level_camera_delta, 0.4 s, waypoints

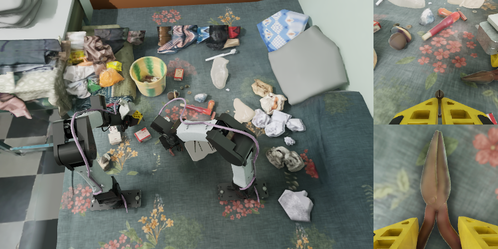R -77 965 412, -16 94 30, 84 -3 54, 37. L -214 890 495, 85 41 34, 38 -2 -92, 3. Camera 981, 0 89 46, 100 1 0

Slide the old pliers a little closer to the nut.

R474499530501500503465 L500500500500500500497
